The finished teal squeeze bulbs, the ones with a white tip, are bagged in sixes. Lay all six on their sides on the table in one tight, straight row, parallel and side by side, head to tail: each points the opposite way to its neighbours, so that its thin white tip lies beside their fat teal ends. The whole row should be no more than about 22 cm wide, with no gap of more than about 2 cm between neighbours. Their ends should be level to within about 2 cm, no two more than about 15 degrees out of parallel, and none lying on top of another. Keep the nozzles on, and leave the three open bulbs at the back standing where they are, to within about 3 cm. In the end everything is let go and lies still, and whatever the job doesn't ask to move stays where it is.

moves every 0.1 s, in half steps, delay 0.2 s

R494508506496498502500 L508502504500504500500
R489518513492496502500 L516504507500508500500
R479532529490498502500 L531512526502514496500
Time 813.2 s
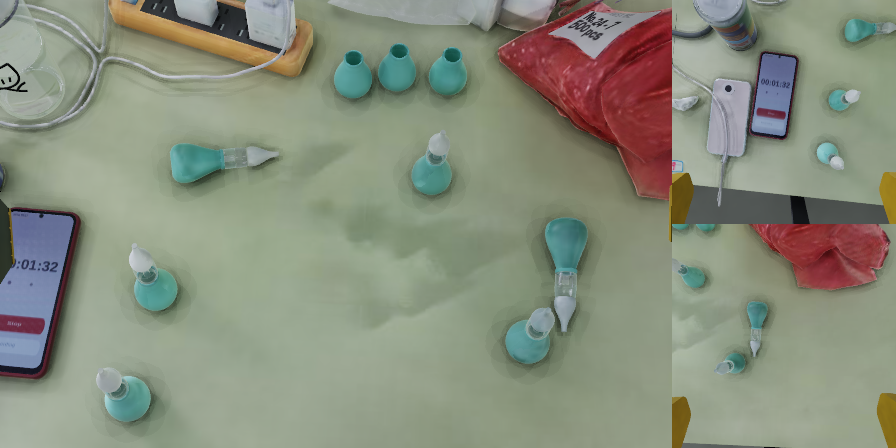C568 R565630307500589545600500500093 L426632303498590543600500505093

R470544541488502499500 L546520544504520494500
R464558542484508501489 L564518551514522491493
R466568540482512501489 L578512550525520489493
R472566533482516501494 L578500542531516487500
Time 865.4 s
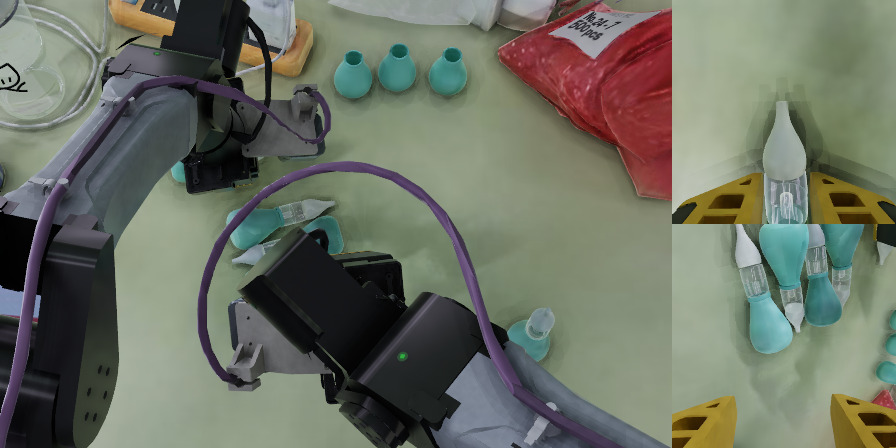C568 R499676305491586551495449586048 L469700352512596527513525404019

R518454493516508549500 L527400445504498490500
R518464491516506549500 L539414434513498487500
R525468489518506549500 L550436420519496485500
R516472491516504543500 L544456428515496489500
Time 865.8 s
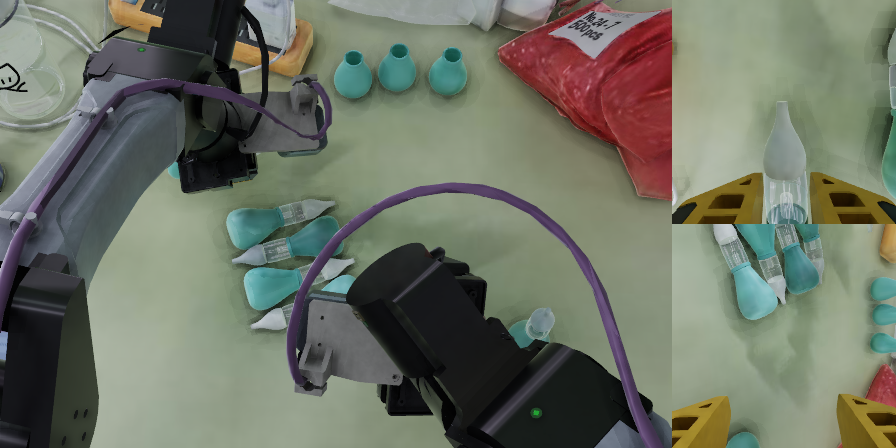C568 R509670304481579558511443582051 L471688348515594531515529405019

R512466493516504543500 L545454442521496487500
R510468495518502545500 L541456448523492485500
R518476493516502545500 L533466434519492487500
R520474491518502545500 L538464430519492487500
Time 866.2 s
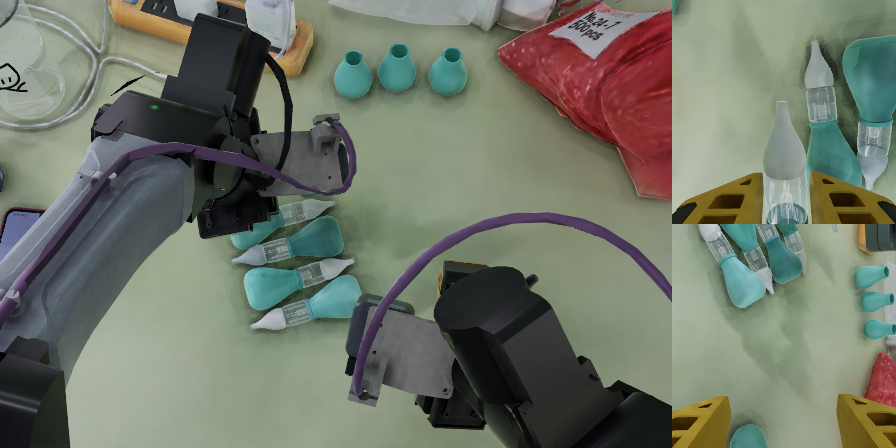C568 R516669302473573563523441578051 L477686335519592534516531406019

R514470491520500547500 L541464432521492487500
R513474489520498545500 L535468432521490487500
R515476489520496543500 L534472430521490487500
R517476489522494543500 L531472431521488487500
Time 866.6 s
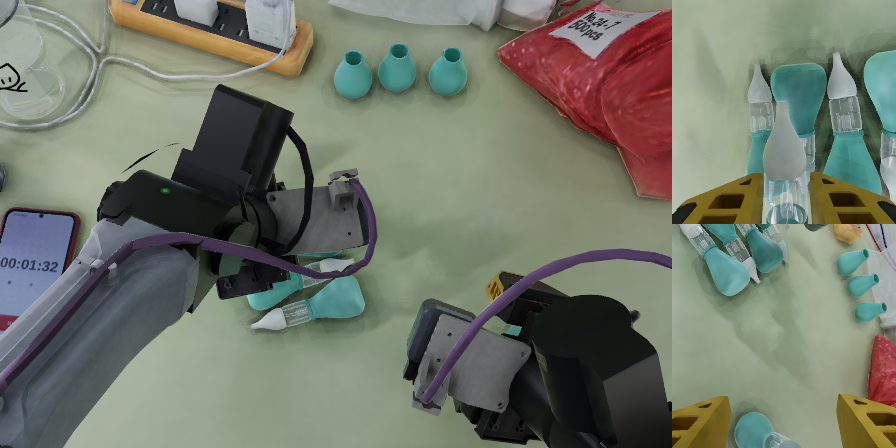C568 R524668300467565568537442573051 L483685322524590537518533408019

R515476489522492541500 L529474435521488487500
R515478487526490539500 L531474435521488487500
R513478485528488537500 L533476434521488487500
R513482487526486533500 L531478437519488487500
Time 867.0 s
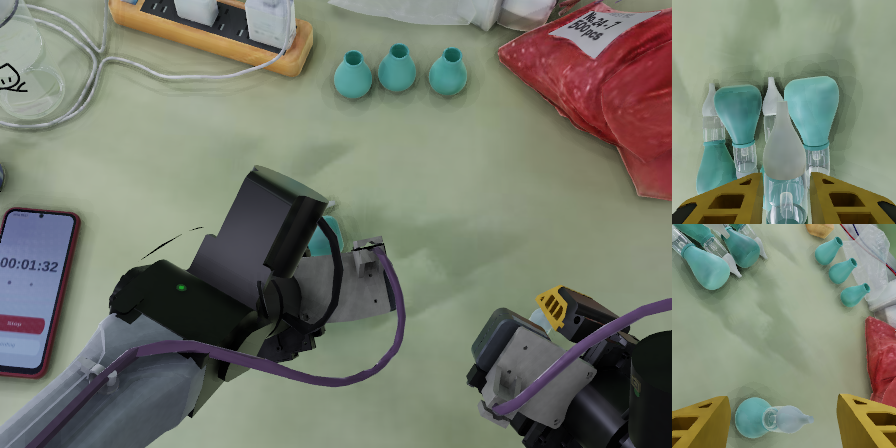C568 R533668298463556574552446566051 L489684309528587541521536409019

R519484485530486534500 L524498451519490487500
R527488485532486534500 L518518465517490487500
R533504486530490532500 L506534496510488495500
R527510489529488527500 L503530522506486498500
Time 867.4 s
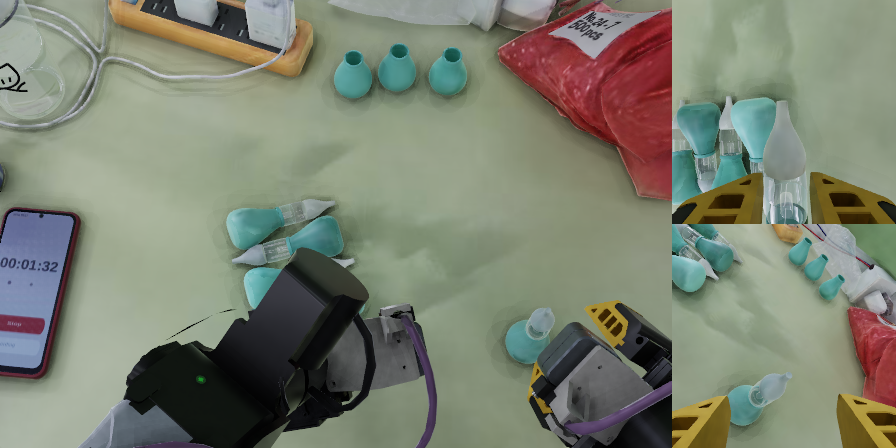C568 R543670297462544581566451557051 L494687298531584544522539410019

R516512493527486523500 L502524542504486502500
R498502496525482515500 L500514534504488502500
R480504501519480515500 L496498532506488500500
R472504507515480515500 L499486526508490500500
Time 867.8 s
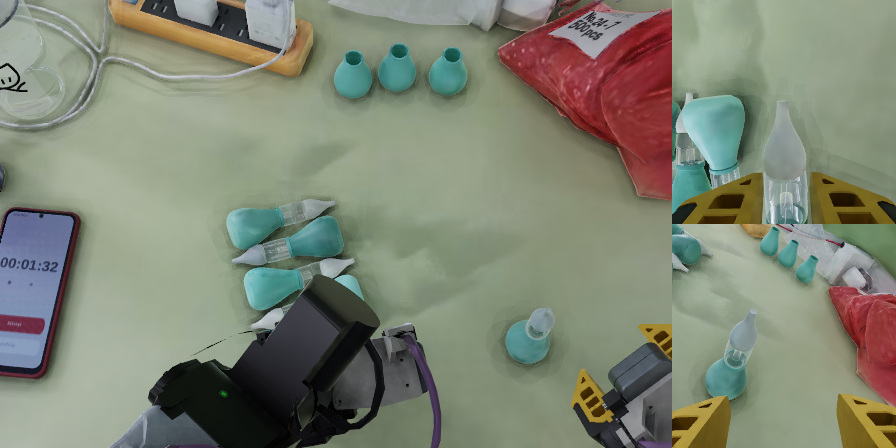C568 R552676296463536586577460550051 L494695298527587540523535409019

R472510509509482516500 L497488522506492500500
R471504513501482520500 L495490518506492500500
R473492517499480516500 L493490514506492500500
R473486519499480514500 L495490512506494500500
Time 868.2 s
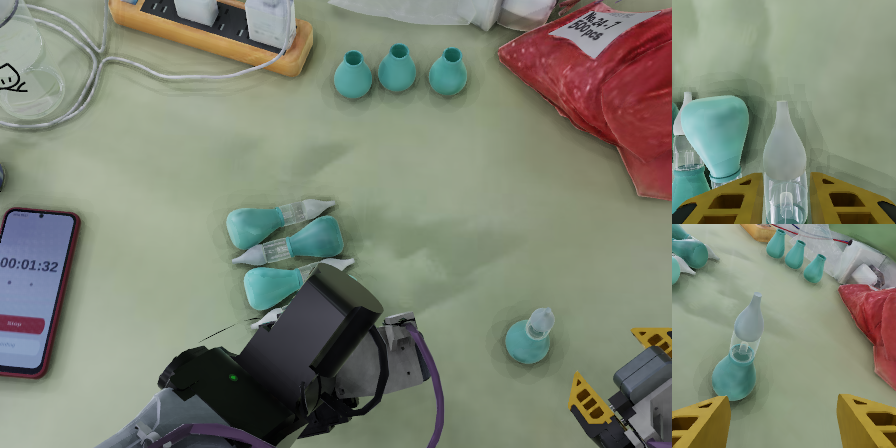C568 R551681297456534583577467554051 L494695300526587541524535410019

R481474517508484508500 L495490512506494500500
R483468517512486507500 L495490512506494500500
R481474513510486506500 L495488512506494500500
R477476513506484508500 L498488510506494500500
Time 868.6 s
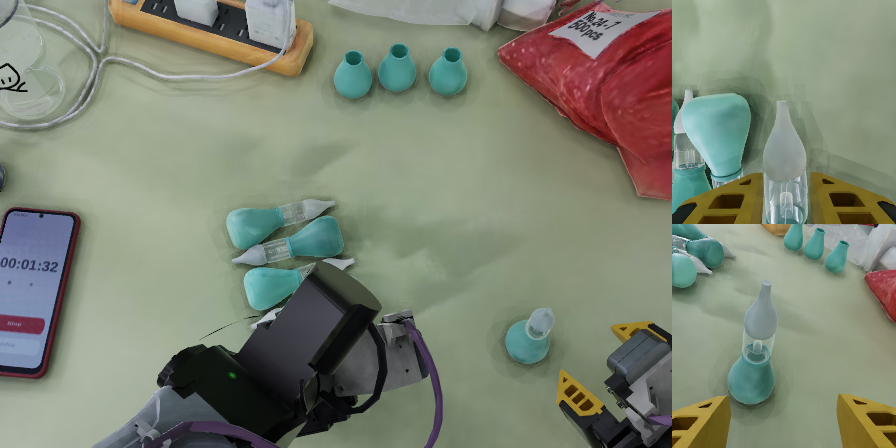C568 R549684298451538578577477560051 L494695300526587541524535410019

R481480511504486510500 L498488510506494500500
R484482507502488510500 L498488510506494500500
R486478505506490508500 L498488510506494500500
R486476503510490506500 L498488510506494500500
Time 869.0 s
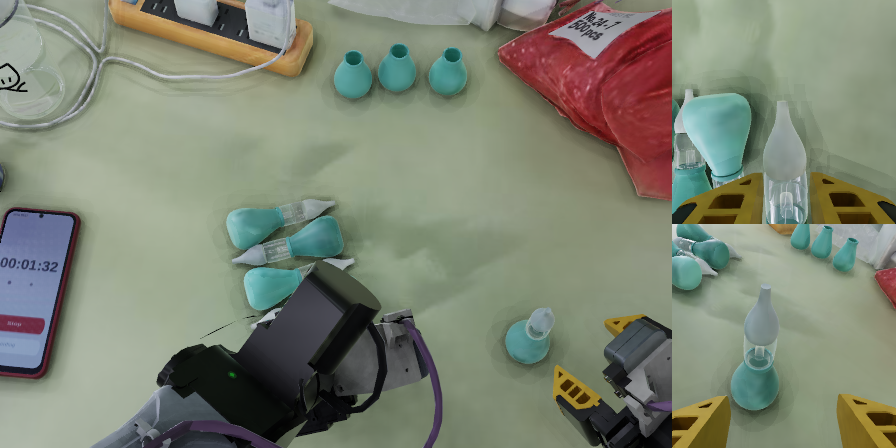C568 R548685299447540575576482563051 L494695300526587541524535410019

R484476501510490504500 L498490510506494500500
R484476501510490504500 L498492506506496500500
R484476501510490506500 L498494504
R484476501510490506500 L500494502
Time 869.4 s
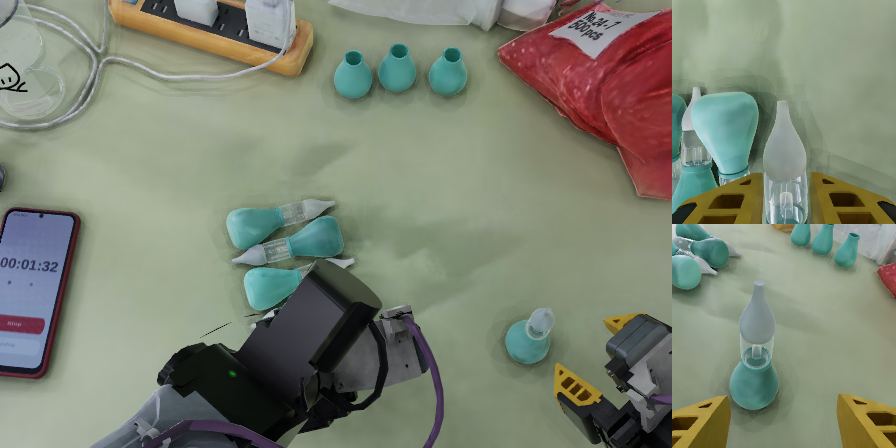C568 R548685300447540575576482563051 L493695301525587543526536411019

R484478499510490506500 L502494502
R484476499510490504500 L502494502
R484476501510490504500 L502494502
R484476501510490504500 L502494502
R484476499510490506500 L502494502
R484478499510490506500 L502494502
R484478499510490506500 L502494502
R482478499510490506500 L502494500
R482478499510490506500 L502494500
R484478499510490506500 L502496500
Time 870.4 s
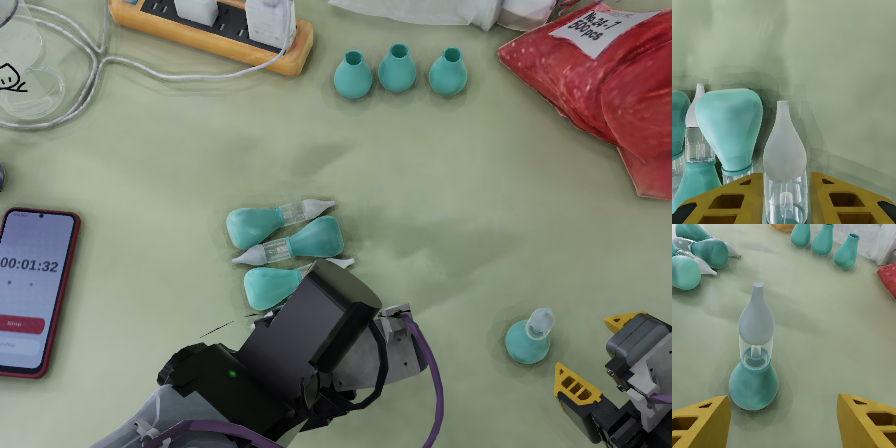C568 R548685300447540575576482563051 L493695302524587544527538411019

R484478499510490504500 L502496500
R484478499510490506500 L502496500
R484478499510490506500 L500496500
R474480505504486510500 L500506502498500502500
R464480508497482516500 L500514504496500504500
R449480518491474520500 L502518508494498504500
R443482521487470521500 L501522514494498504500
R445484521489472519500 L499520514494498504500
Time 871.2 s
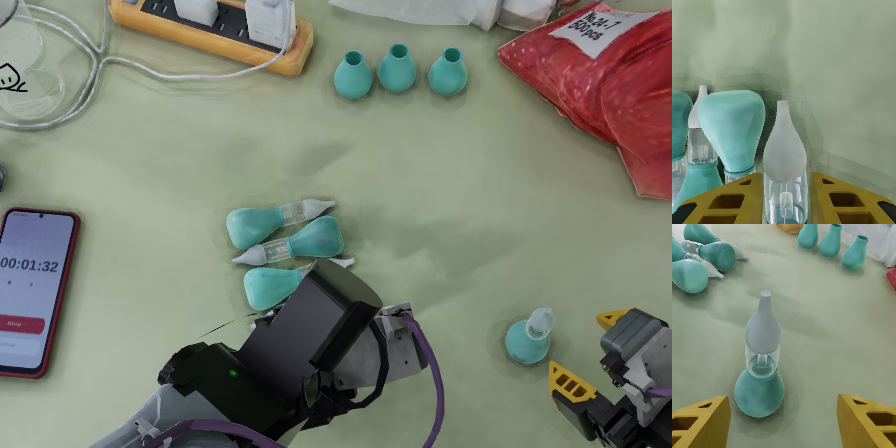C568 R545685301442541570572487568051 L493695302524587543527537411019

R451488520489474517500 L497516514496496504500
R461486514495480514500 L500512510
R469486511500482510500 L500512506
R478484503502488510500 L498510504
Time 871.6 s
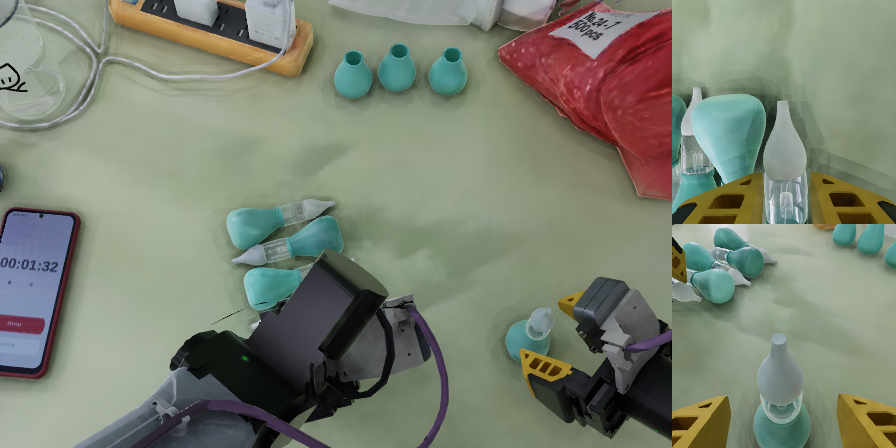C568 R539686305432544558564499576051 L493697304522588542527536411019

R484484499504492510500 L498508504
R484482497504494508500 L498506504498500502514
R484482495506492508500 L498508504498500502508
R484482495506492508500 L498508504
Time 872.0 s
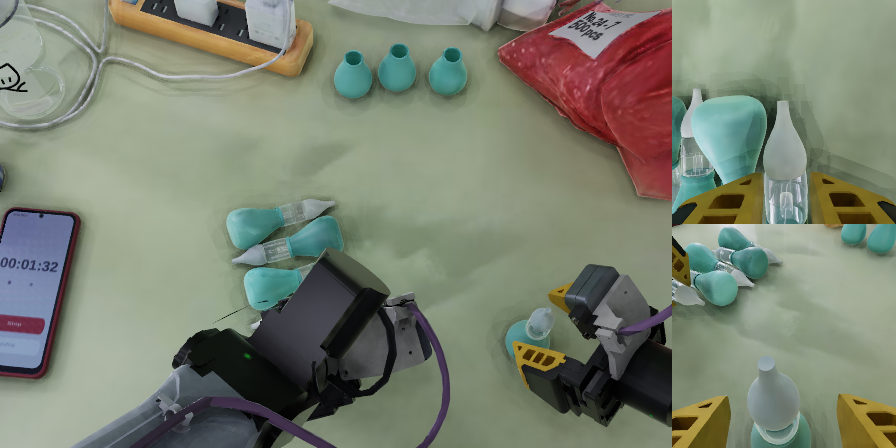C568 R538687306431545557563500577051 L493697304522588542527536411023

R484482495506492508500 L498508502
R484482495506492508500 L498508502
R484482495506492508500 L498508502
R486484497506494508500 L498508502
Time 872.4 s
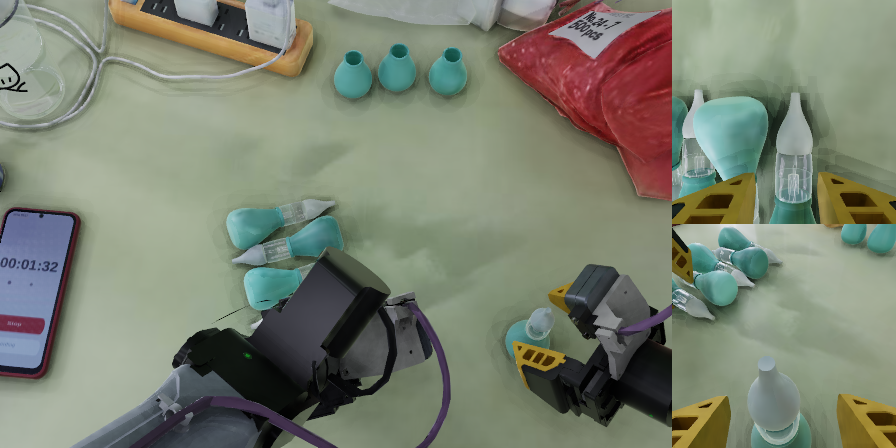C568 R538687306431544557563500578051 L494697304522588542527536411027

R488486497504494506488 L492500496500500500500
R494488500504498504488 L489490487502498498500
R496490500504498502470 L483472473
R496490500504498502476 L480456459502496500500
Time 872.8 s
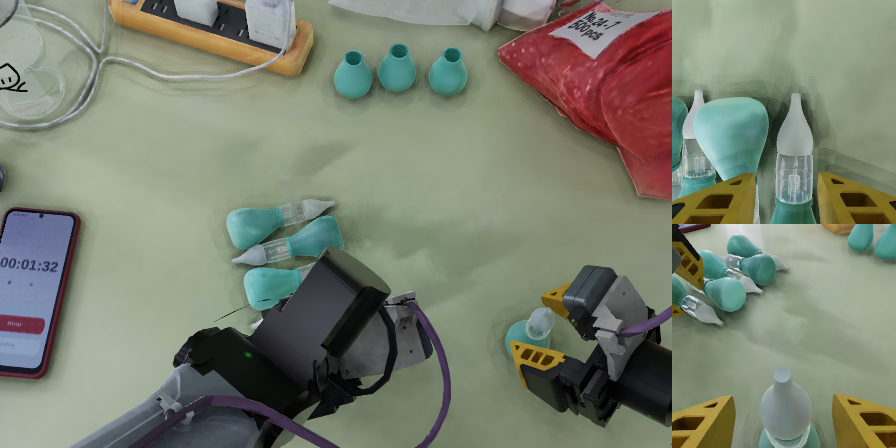C568 R537686305428542555561501579040 L494697304522588542527536411027

R496492500504498502487 L464442468500490500500
R498492500 L445442481494484502500
R496492500 L440452491492482504500
R500488502506500496500 L428460506490478504510
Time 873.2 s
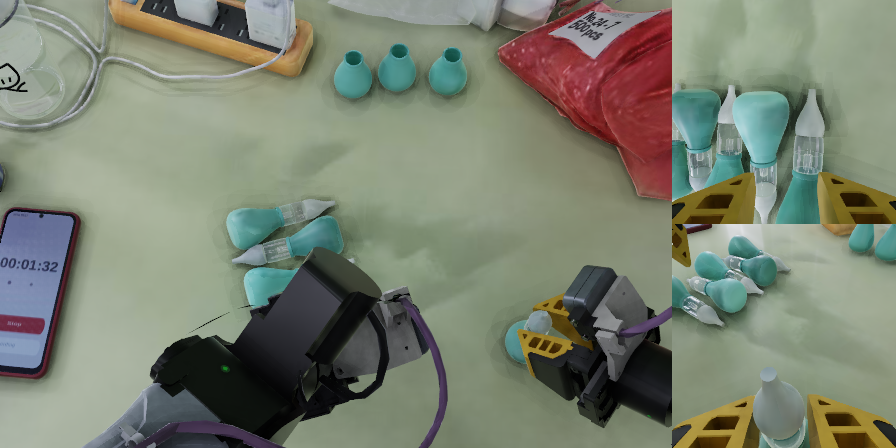C568 R537686305428542555561501579020 L491688303523585547532539414027

R504486502510502491506 L419468514490478504510
R506484500513504487500 L421480512490480504506
R508488494509504484500 L421488510488480505511
R507496488503504484500 L424494508486478505511
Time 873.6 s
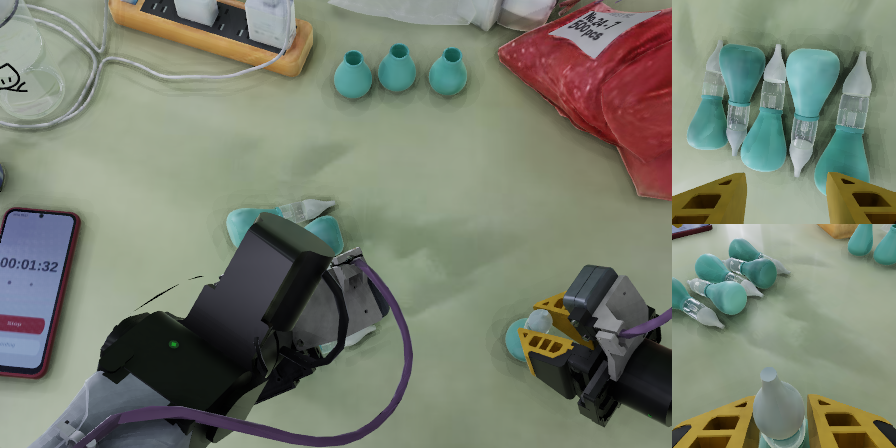C568 R537683306429541557561497579020 L480683309515586548544538419037

R507502482497502484500 L423496512486476507506
R505492480495500478500 L421494514486478507500
R505480480495498472500 L419496512484478507500
R505470484497496470500 L424498508482480505500
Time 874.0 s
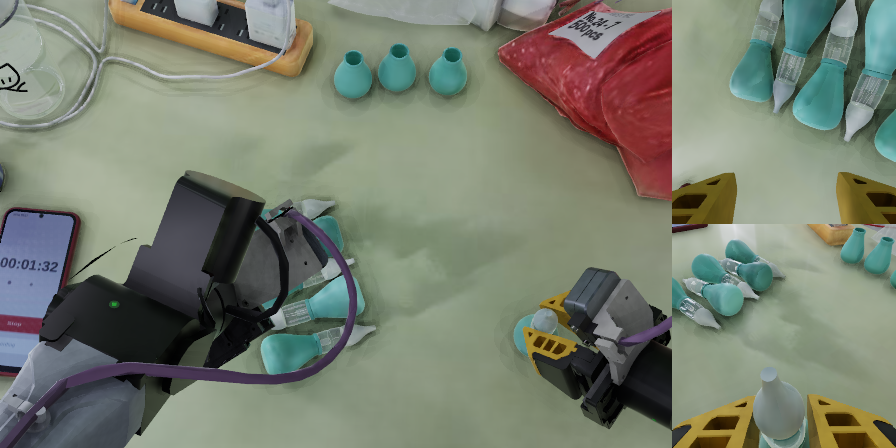C568 R537682304432545558562493578020 L468680314507588548555537425047

R495478482496496468500 L426492506482482505500
R483490477494498464500 L428486506482484505500
R481498477494500468500 L440488501484488503500
R479502481498500462500 L450480498486492501500
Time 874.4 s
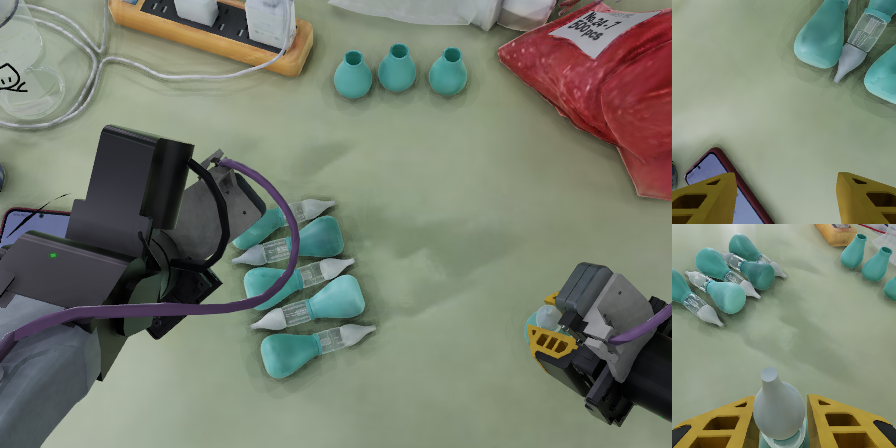C568 R535676303436553556556483581020 L455676320498589546566536434047

R479506487498502458500 L460476492488494499500
R473508489498500452500 L470480497492496498500
R478506491500502450500 L478488501496496498500
R484514495501504448500 L492504492494500498500
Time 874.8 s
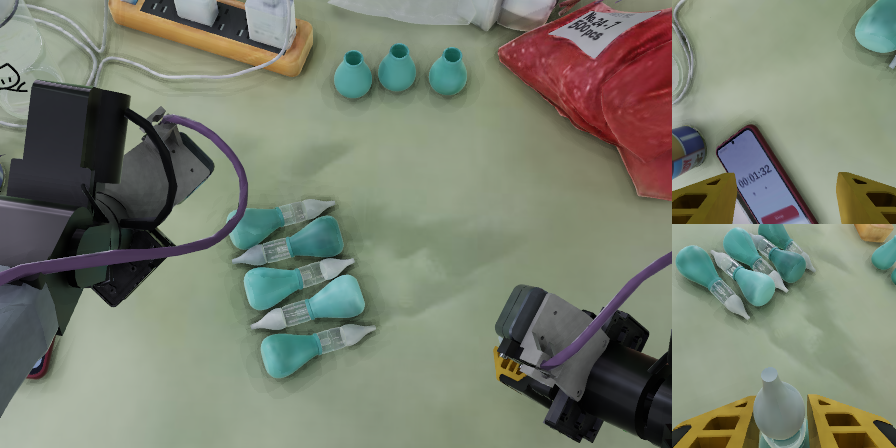C568 R526676298441564550544473586020 L446670324494588547571537440047

R488522497499506446500 L501508488492504500500
R490522500499506446500 L505510488492504500500
R490516502503508446500 L503510488492504500500
R492508504507508446500 L503510488492504500500
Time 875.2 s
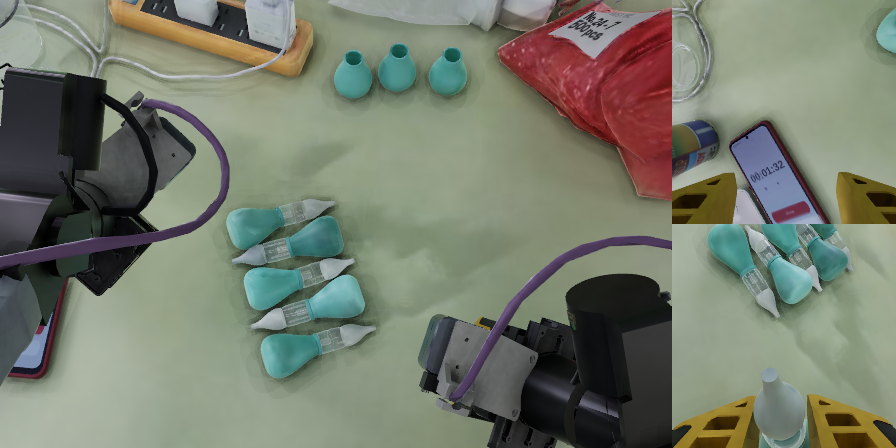C568 R518678294453576544528465590020 L445669324493588547572537441047

R490502504509506446500 L505510488492504500500
R490500505511506446500 L505510488492504500500
R492502506511504446500 L505510488492504498500
R490502504513504447500 L505510488492504498500
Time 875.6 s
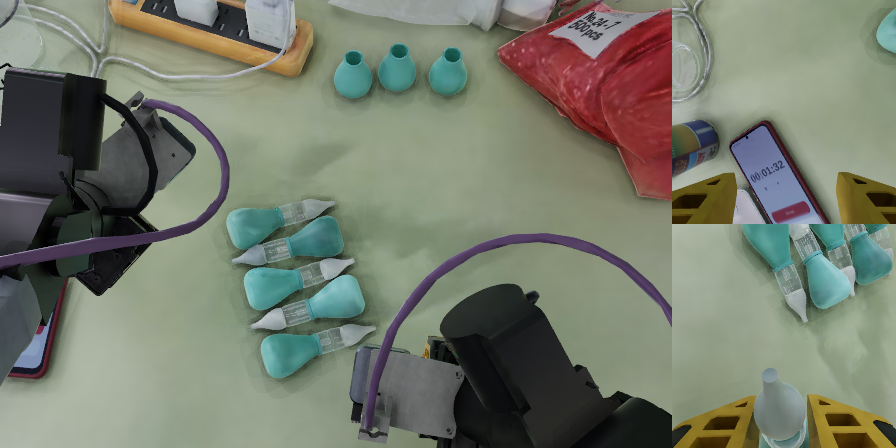C568 R510680292469586541511461591020 L445669324493588547572537441047

R490500504513502447500 L505510488492504500500
R486498501513502447500 L505510488492504500500
R484498501513500447500 L503510488492504500500
R480502501513500447500 L505510488492504500500
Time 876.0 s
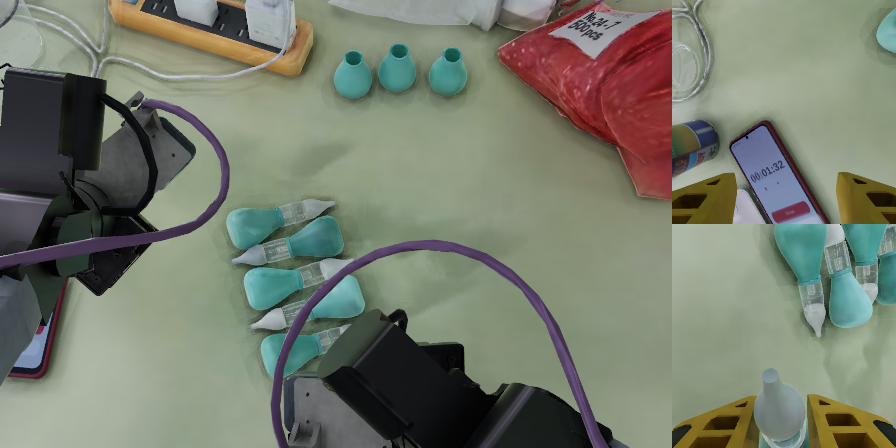C568 R503681289487590541494458591020 L445669324493588547572537441047

R478506501515498447500 L505510488492504500500
R481518511515498449500 L505510488492504500500
R489526519514498453500 L505510488492504498500
R503522524514500461500 L505510488492504498500
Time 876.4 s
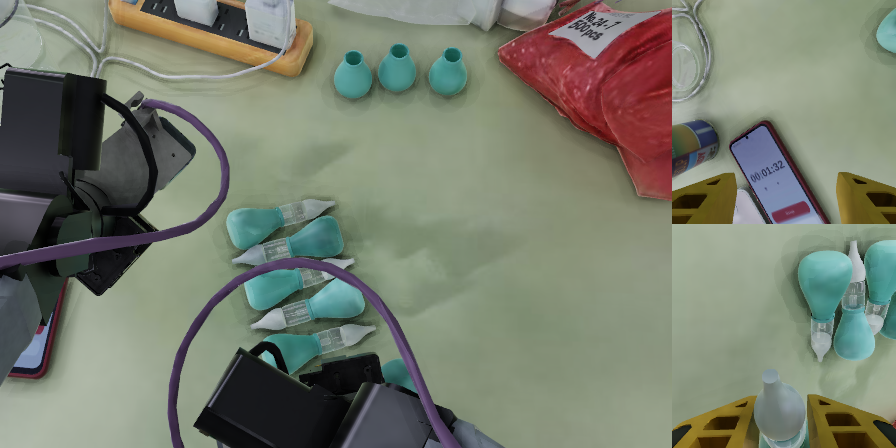C568 R493684287503591542479459589020 L445669324493588547572537441047

R513518529512502469500 L505508488492504500500
R519514529509504474500 L503508488492504500500
R520512531507506476500 L505508488492504498500
R523514529507506476500 L505508488494504498500
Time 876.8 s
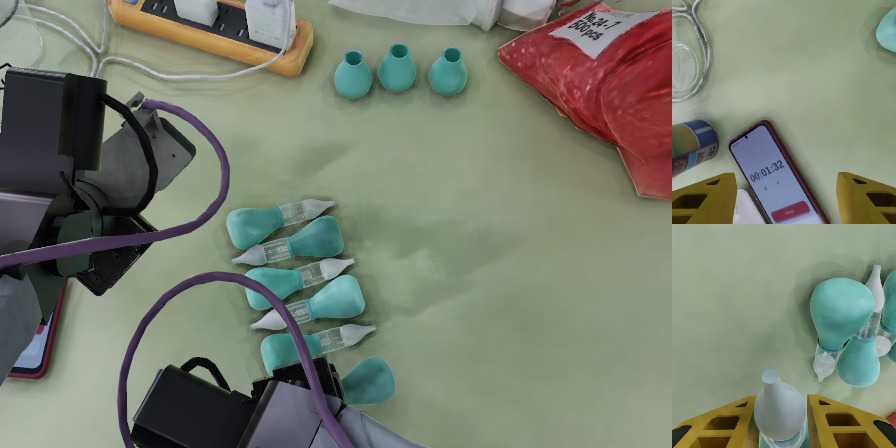C568 R489689289513589543473462588020 L445669324493588547572537441047

R525510527507506478500 L505508488494504498500
R525508525507504482500 L505506488494504498500
R523506523507504484500 L505508488494504498500
R519506523507504486500 L505508488494504498500
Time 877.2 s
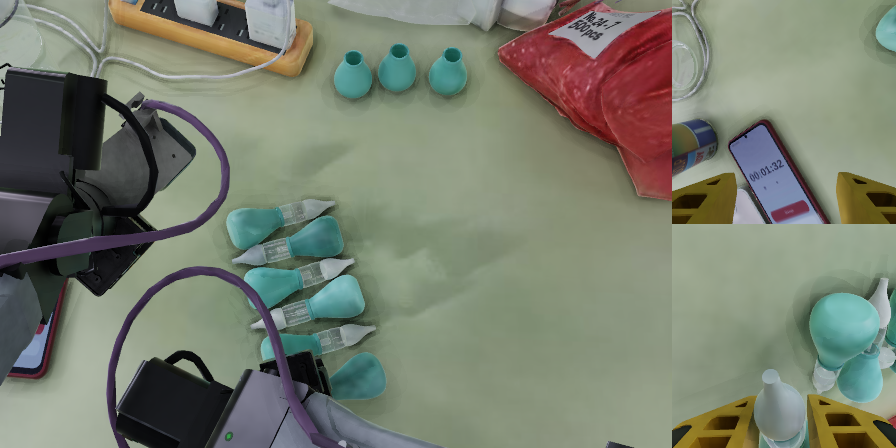C568 R488692291516589542473464589020 L445669324493588547572537441047

R513510523507504486500 L505508488494504498500
R513506521507502488500 L505508488494504498500
R515502519507502488500 L505508488494504498500
R517498517508502490500 L505508488494504498500
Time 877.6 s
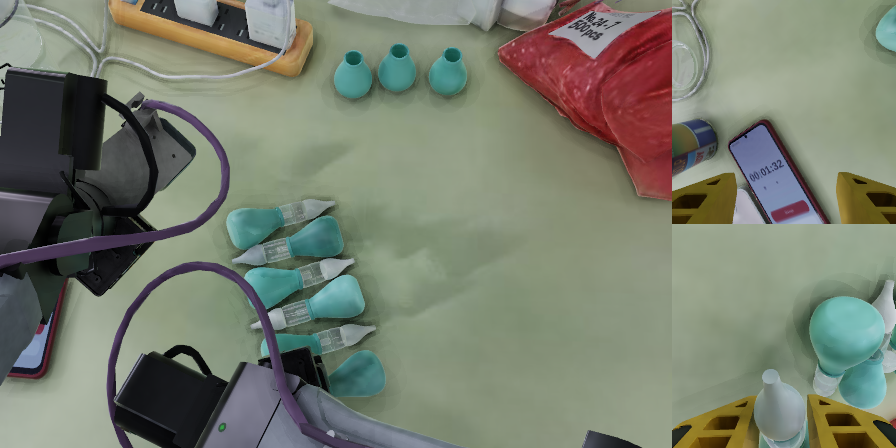C568 R488694291518590541473465590020 L445669324493588547572537441047

R517498517508502490500 L502506490494504500500
R517498517508502490500 L502504492
R517498517508502490500 L500504496
R517498517508502490500
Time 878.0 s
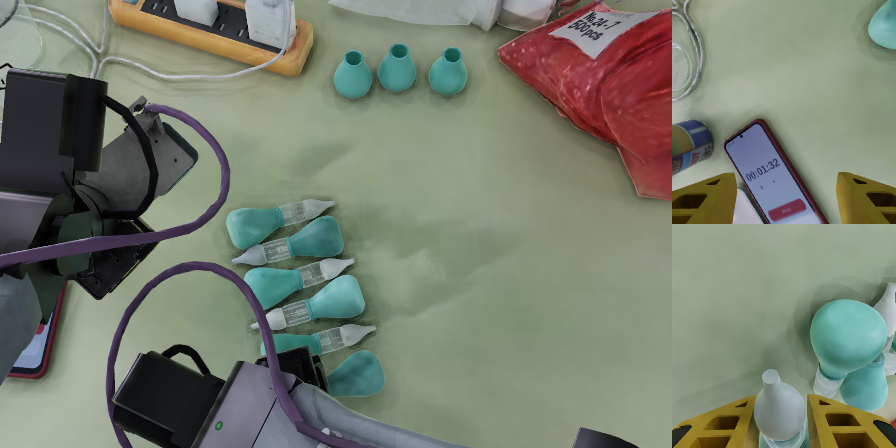C568 R488694291518590541473465590020 L445670323494589545571535439047

R517498517508502490500
R513500513506502490500
R510500506502500494500
R508500502
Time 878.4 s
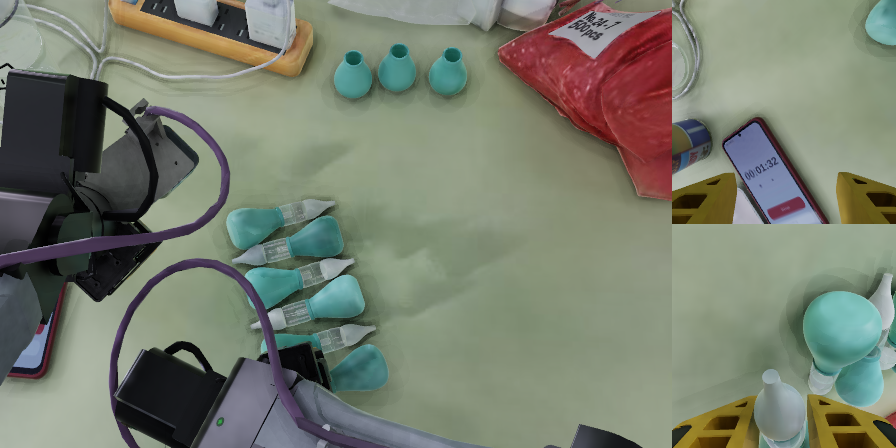C568 R489694293520588543473463589020 L446670323494589545570535438047

R506498502
R506498502
R506498502
R506498502
R504498502
R504498500
R504498500
R504498500
R504498500
R504498500
R504506504500504496500
R502516508498506496500
R501522514498510496500
R505524518498514496500
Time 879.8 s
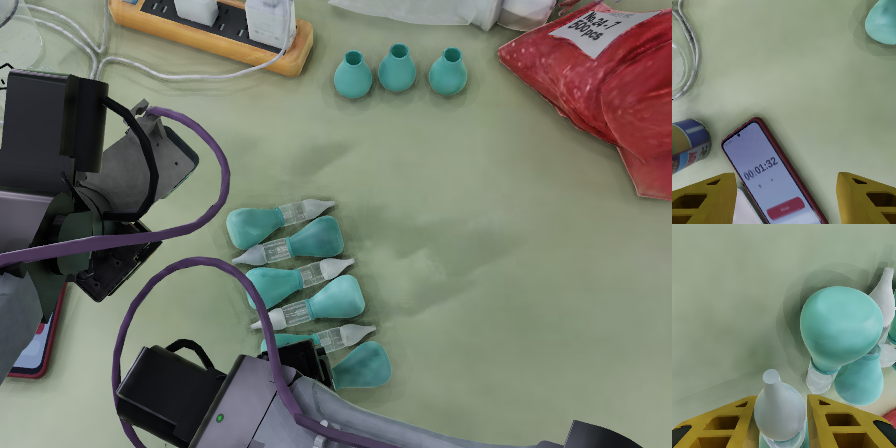C568 R489694294522588543473463589020 L446670323494589544570535438047

R503518516500514498500
R501514514500512500500
R502512506500508498500
R502512502498506498500
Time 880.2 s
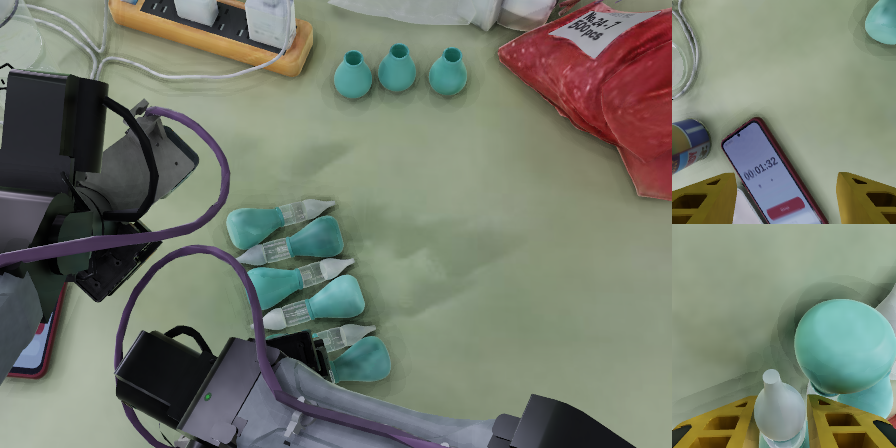C568 R490698297526588541476465590020 L446670323494589544570535438047

R504508500
R504506500
R504504498500504498514
R506504498500504498509
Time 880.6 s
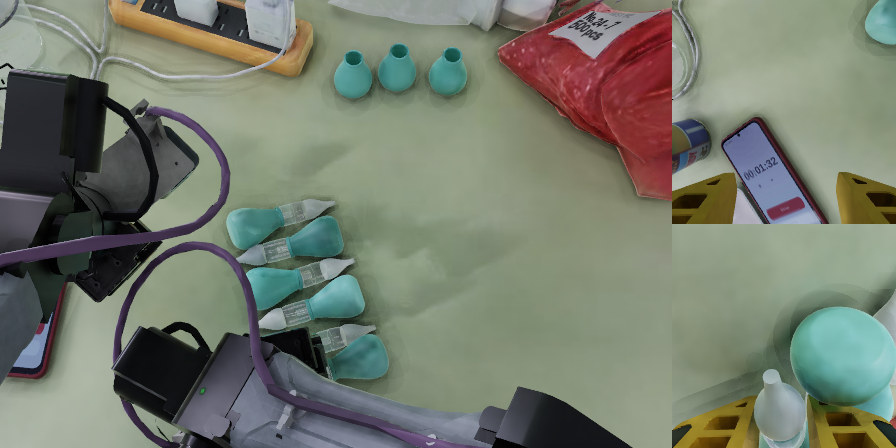C568 R489699297526587541476465591020 L446670323494589544570535438047

R506506498
R504506498
R504506496
R504506496
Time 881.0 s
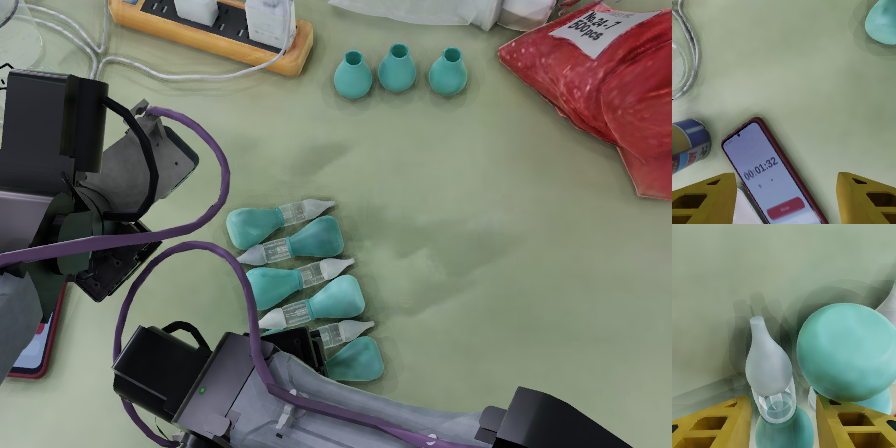C568 R489698297526587541476464590029 L446670323494589544570535438047

R504506496
R510496491498504502500
R515484485500504506500
R520468469498506510500
R526450451493508514500
R526426459491518522500
R528414467489528529500
